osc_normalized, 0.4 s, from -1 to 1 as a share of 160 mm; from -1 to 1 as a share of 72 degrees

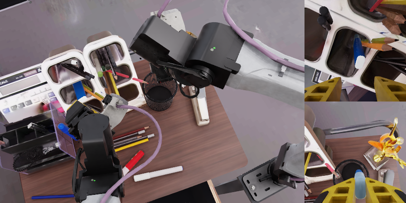R 336 -52 225, 56 -11 -82, -17 -99 2, 9. L 342 166 129, 88 1 -48, -43 -44 -79, 37. Camera 72 113 793, 31 -15 -94, -43 -90 0

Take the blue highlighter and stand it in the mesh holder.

[0.073, 0.066, -0.225, 0.036, -0.046, 0.000, 1.00, -0.006, 0.000, -0.006, 0.002, 0.003, 0.000, 0.21]
